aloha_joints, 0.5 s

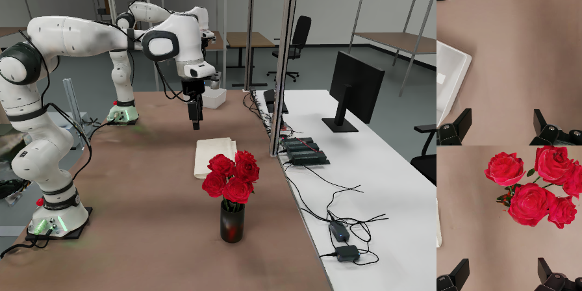R joints -7 -5 8 -101 -4 101 8, 558 -530 460, 10 -8 -99, -10 -99 7, 87. L joints 3 -2 -1 -102 -2 102 7, 564 564 406, 3 -3 -100, -4 -100 3, 78. Camera 594 -1415 886, 3 87 -50, 100 -4 0
[0.058, -0.026, -0.012, -1.773, -0.029, 1.778, 0.122, 0.89, -0.127, -0.088, 0.141, -1.758, -0.070, 1.767, 0.137, 0.99]

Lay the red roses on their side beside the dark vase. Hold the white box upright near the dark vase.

[0.096, -0.078, 0.034, -1.958, 0.025, 1.931, 0.318, 0.89, -0.121, -0.251, 0.214, -2.090, -0.239, 2.096, 0.424, 0.99]
